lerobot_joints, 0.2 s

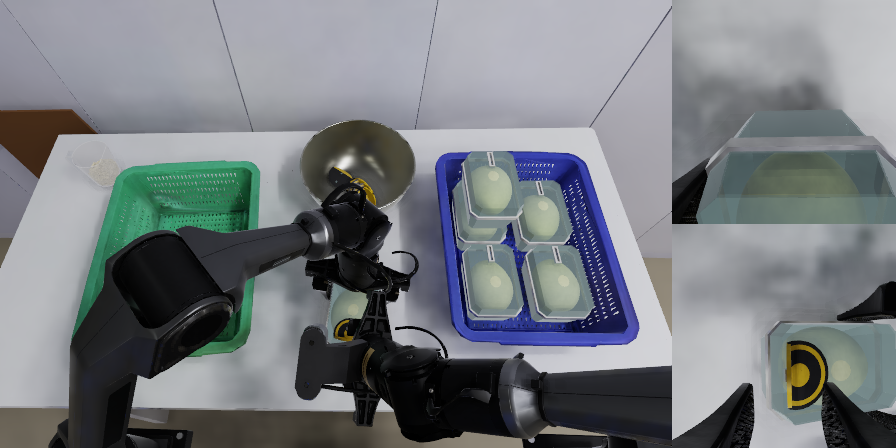R joints 77 93 -47 -44 34 23, 151 8 124, 40 28 -87, 92 -12 38, 36. L joints -48 124 -84 -3 59 -39, 254 4 44, -11 5 -99, -15 -99 -3, 82. Camera 1 5 728, 50 4 -87, 2 -100 -4
{"right_j1.pos": 77.0, "right_j2.pos": 92.5, "right_j3.pos": -47.3, "right_j4.pos": -44.0, "right_j5.pos": 34.4, "right_j6.pos": 23.5, "right_grip.pos": 36, "left_j1.pos": -48.2, "left_j2.pos": 124.3, "left_j3.pos": -84.2, "left_j4.pos": -3.0, "left_j5.pos": 58.5, "left_j6.pos": -38.7, "left_grip.pos": 82}

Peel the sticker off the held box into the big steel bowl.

{"right_j1.pos": 74.3, "right_j2.pos": 97.2, "right_j3.pos": -46.7, "right_j4.pos": -49.6, "right_j5.pos": 29.2, "right_j6.pos": 27.9, "right_grip.pos": 36, "left_j1.pos": -48.0, "left_j2.pos": 125.5, "left_j3.pos": -83.3, "left_j4.pos": -3.3, "left_j5.pos": 56.1, "left_j6.pos": -38.3, "left_grip.pos": 68}
